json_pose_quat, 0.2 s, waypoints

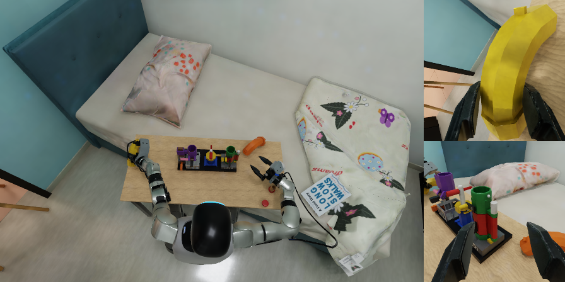R 332 -213 261, 66 75 -1, 75 -66 -1, 59. L 382 404 145, 51 69 -52, 27 -70 -66, 44. Camera -105 -14 1226, 48 1 -87, 6 -100 2
{"right": {"position": [0.332, -0.213, 0.261], "rotation": [0.290, -0.649, -0.289, -0.641], "gripper": 0.059}, "left": {"position": [0.382, 0.404, 0.145], "rotation": [0.386, -0.871, -0.023, -0.302], "gripper": 0.044}}

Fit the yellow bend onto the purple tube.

{"right": {"gripper": 0.060}, "left": {"position": [0.385, 0.399, 0.163], "rotation": [0.389, -0.868, -0.014, -0.308], "gripper": 0.000}}
